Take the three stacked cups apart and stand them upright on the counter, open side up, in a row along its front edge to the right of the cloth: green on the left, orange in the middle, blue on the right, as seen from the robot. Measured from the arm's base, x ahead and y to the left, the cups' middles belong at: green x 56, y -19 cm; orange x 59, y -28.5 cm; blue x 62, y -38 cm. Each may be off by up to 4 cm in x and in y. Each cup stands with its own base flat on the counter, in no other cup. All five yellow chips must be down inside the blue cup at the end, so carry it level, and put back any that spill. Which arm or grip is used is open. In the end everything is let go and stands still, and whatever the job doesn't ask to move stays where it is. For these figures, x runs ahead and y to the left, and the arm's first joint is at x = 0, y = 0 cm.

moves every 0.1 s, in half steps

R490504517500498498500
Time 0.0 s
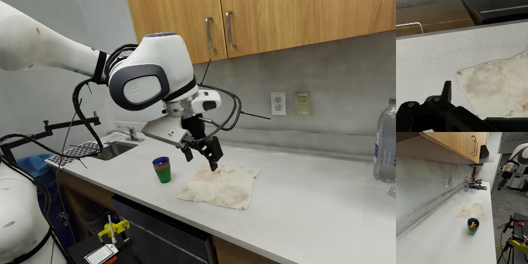C518 R491572384508597521428491569088e379473327

R480506534500496498500
R460512568501492496500
R446518596502488493500
R427524628504484491500
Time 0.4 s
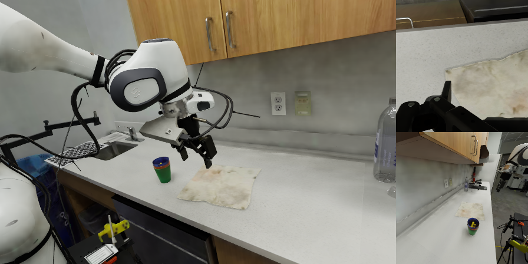C518 R486574393508598520424493565088e380473328

R412528648505482488500
R404530657507482488500
R402532659507482488500
R404534659508484490500
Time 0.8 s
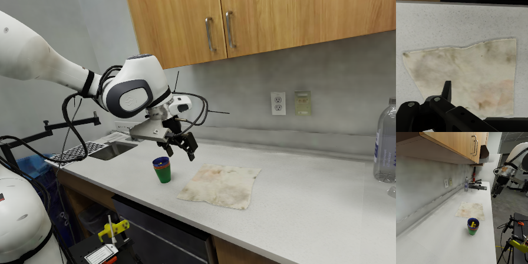C518 R472578417512597523417497556088e380472330

R408536658508484490500
R411540659508486492500
R413544661506488492500
R414546662507490494500
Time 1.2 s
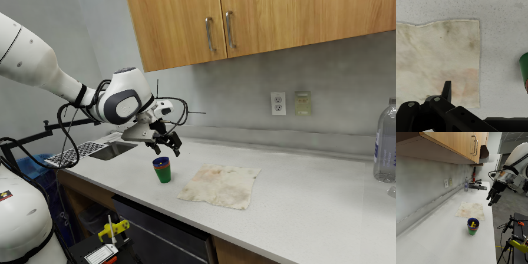C518 R456584440514595527412500548088e384471337

R417546668509492494500
R431540656507488496500
R442536643503486497500
R459530616502486500500
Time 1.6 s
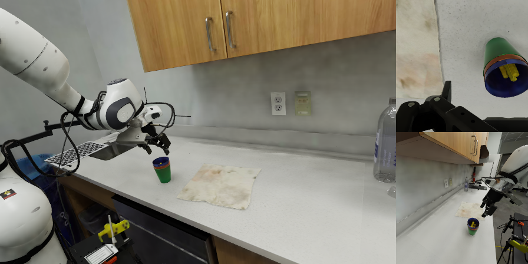C518 R443590460514594531409500542088e389471349

R473522596502488500500
R485514572502492500500
R493508553501494498500
R499502537
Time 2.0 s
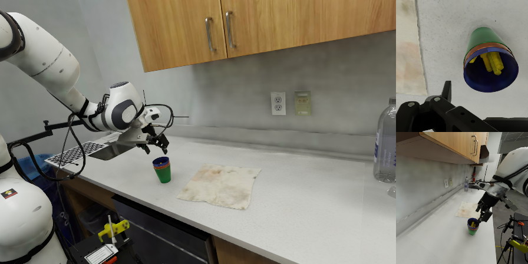C518 R440593469512594531407500537088e393472357

R503498526
R503496518
R504496516
R503496514
R503496514
R503496514
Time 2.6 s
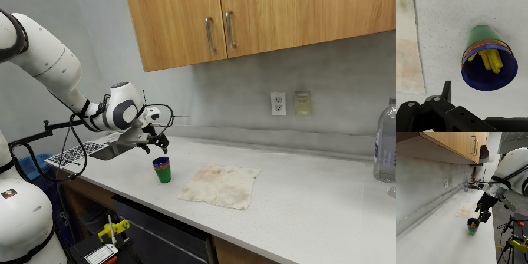C518 R440593470512594531407500537088e394473358

R503496514
R503496512
R502498508
R501500506
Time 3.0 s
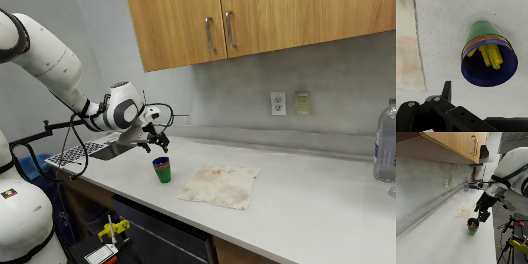C518 R440592471513594532407500537088e394473358

hold
hold
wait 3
R500506508
R500514515
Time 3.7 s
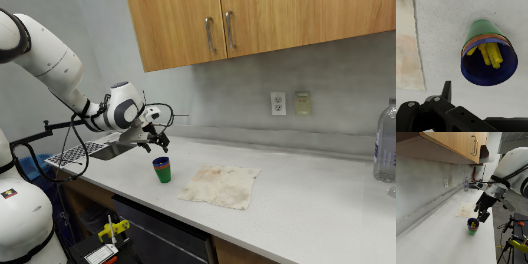C518 R440592472513594532407500537088e394473359

R501528518
R501540518500498502500
R502550514
R502554510
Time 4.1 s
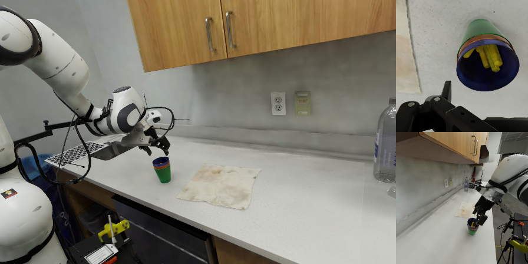C518 R439598474513594532407500537088e397474363

R503550505
R505544503
R506532500
R508522498
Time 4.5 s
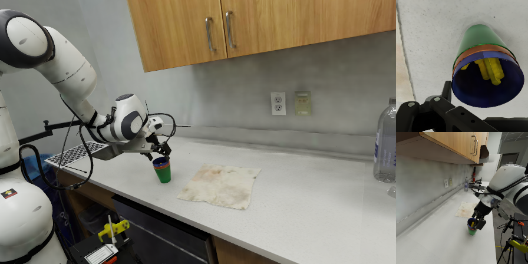C518 R439604475512594532407499536088e400476368

R510510498
R510504498
R510500498
R509498496
R509498496
R509498496
R509498496
R509498496
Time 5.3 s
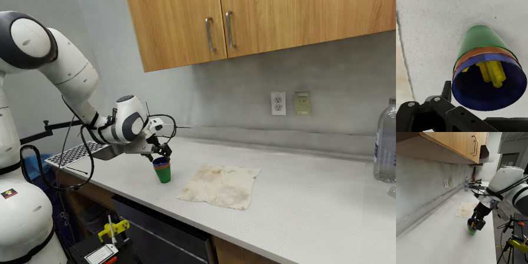C518 R439605475512594533407499536088e401476368

R507498496
R503500497
hold
hold
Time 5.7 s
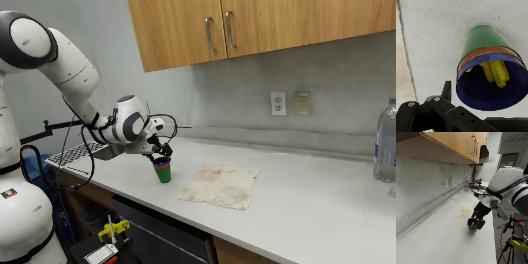C518 R440605475512594532407500536088e401476368

hold
R498500499500500500460
R498500499500500500460
R500500498500500500460
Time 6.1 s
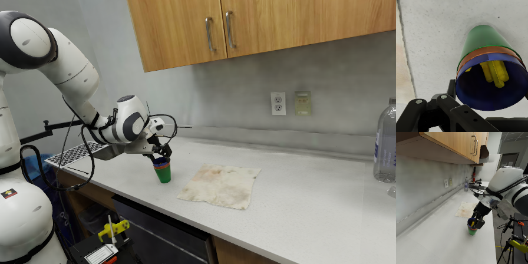C518 R440605475512594532407500536078e401476368

R500500498500500500460
R498500499500500500460
R498500499498500500460
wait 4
R500488498
R500476498
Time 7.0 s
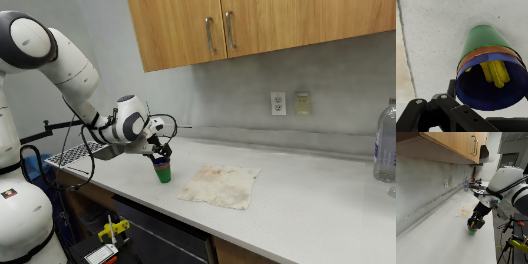C518 R440605475512594532407500536078e401476368

R498446499
R497418497
R494394493
R491380490
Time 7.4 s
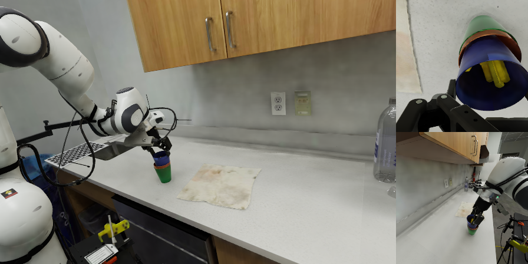C518 R442596476513594532407500537078e398475364

R488394486
R486414487
R486448487
R487474489
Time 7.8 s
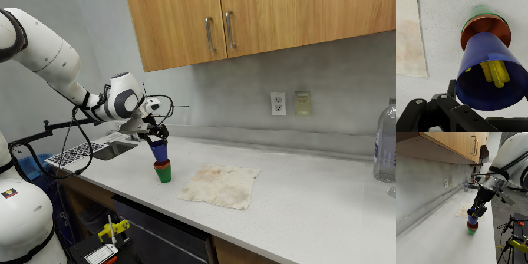C518 R442584476514594532407501538078e393473357

R487492491
R488498493
R488496495
R490496494
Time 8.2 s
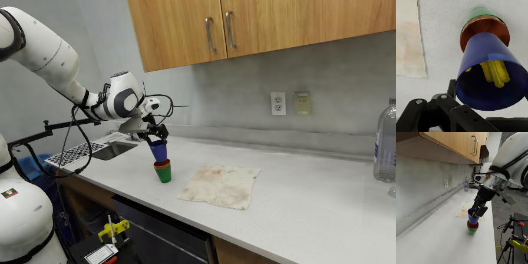C518 R441584475513594532407501537078e393472357

R490496494
R490496494
R490496494
R490496494
R493496496
R495496495
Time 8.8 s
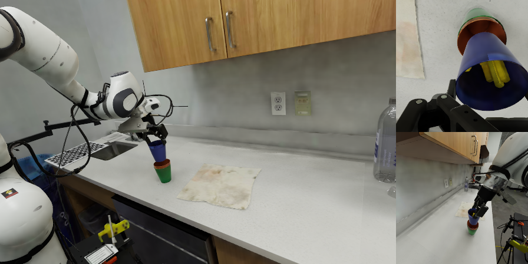C518 R440584475512594532407500537078e393472357

R499496494
R499498496
R501500496
R501500496
R501500496
R501500496
R501500496
R501500496
R501502496
R501502496
R501502496
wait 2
R515500486501504498490
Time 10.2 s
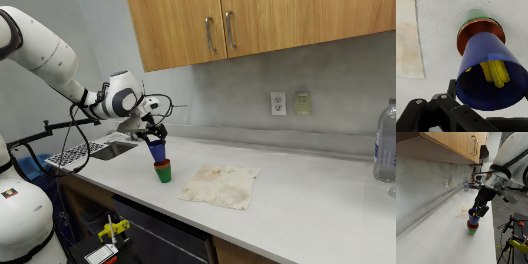C518 R440583475512594532407500536078e392472356

R528500474501506498490
R557500450501514498490
R581498430502520500490
R608500406502528500490
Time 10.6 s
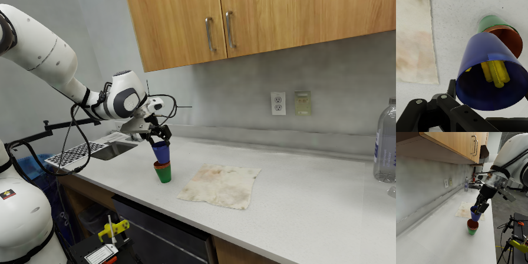C518 R448583468514594530410500543078e392472353

R623500390501534498490
R629502382501536498490
R630502380503538497490
R630504380503538497490
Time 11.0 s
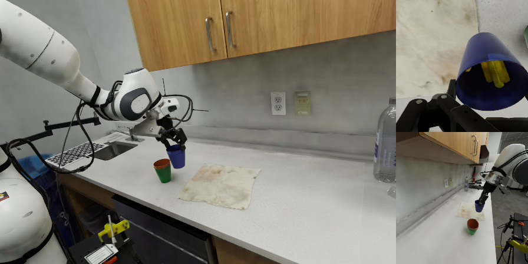C518 R464584452518595527418499557078e391471349

R633506381503538495490
R635508383501538496490
R636510385501538496490
R638514386500538494490
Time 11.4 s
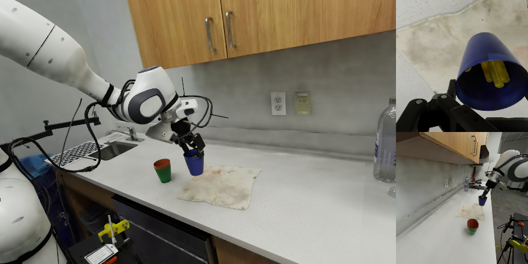C518 R483584433523595524431499572078e392471346

R641516388500538494490
R643522389499538494490
R648526392499538496490
R655528394499538496490
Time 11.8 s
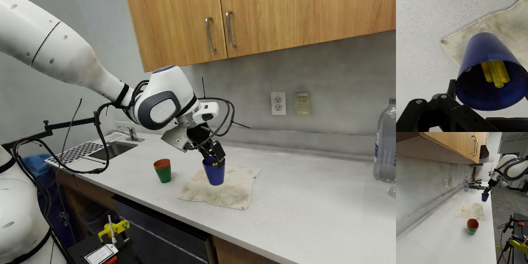C518 R503586411528594519447498585078e397472346

R661530397499538496490
R663532396497536497490
R665536396497534497490
R666538398497532497490
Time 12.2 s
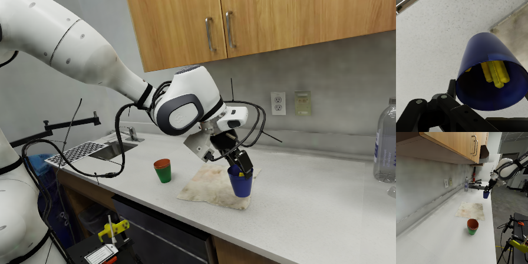C518 R522589393530594513463499593078e406473349

R668540397499530496490
R669544395497528497490
R671548392497528497490
R670554390495526497490
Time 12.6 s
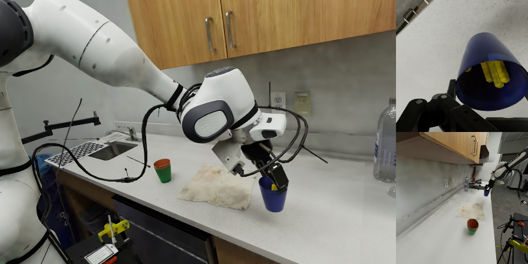C518 R542592376533594509478498598078e419478352

R668558391495524497490
R656566398496520499490
R645570407496518499490
R622574428496514501490
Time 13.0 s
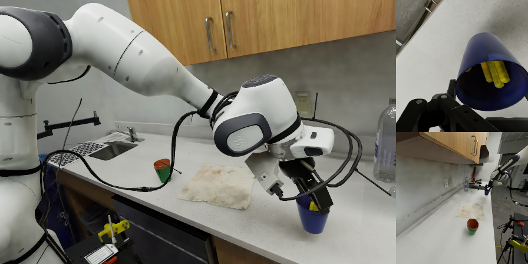C518 R560599360534594505490499599078e433485354

R603574445496510501490
R579570469
R560566485
R543556497
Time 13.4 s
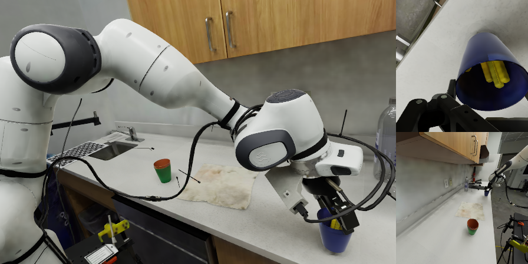C518 R568608354533594503494499600078e443493354

R533546502
R529536501
R527528501
R527522499
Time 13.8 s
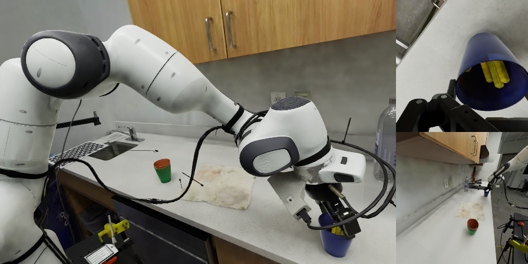C518 R569611354532595503494499600078e445495355

R527518499
R525518500
R525518500
R525518500
R525518500
R525518500
R520518499
